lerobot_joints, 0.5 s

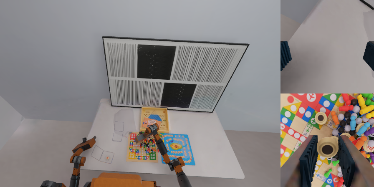R joints 143 -92 -119 -78 26 109 3, 500 -86 76, 20 15 -97, 54 -84 -2, 23. L joints -79 -96 100 -137 10 75 -30, 464 386 91, 78 -2 -62, 28 -89 37, 88. Camera -40 -63 1239, 70 1 -71, 5 -100 3
{"right_j1.pos": 142.6, "right_j2.pos": -92.3, "right_j3.pos": -118.7, "right_j4.pos": -77.6, "right_j5.pos": 26.3, "right_j6.pos": 109.4, "right_j7.pos": 2.9, "right_grip.pos": 26, "left_j1.pos": -78.7, "left_j2.pos": -95.5, "left_j3.pos": 99.6, "left_j4.pos": -137.0, "left_j5.pos": 10.5, "left_j6.pos": 74.9, "left_j7.pos": -30.1, "left_grip.pos": 100}

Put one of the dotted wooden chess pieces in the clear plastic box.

{"right_j1.pos": 142.7, "right_j2.pos": -102.7, "right_j3.pos": -123.1, "right_j4.pos": -67.2, "right_j5.pos": 21.0, "right_j6.pos": 90.1, "right_j7.pos": 2.8, "right_grip.pos": 18, "left_j1.pos": -79.1, "left_j2.pos": -95.4, "left_j3.pos": 99.5, "left_j4.pos": -137.1, "left_j5.pos": 10.4, "left_j6.pos": 75.2, "left_j7.pos": -30.1, "left_grip.pos": 100}
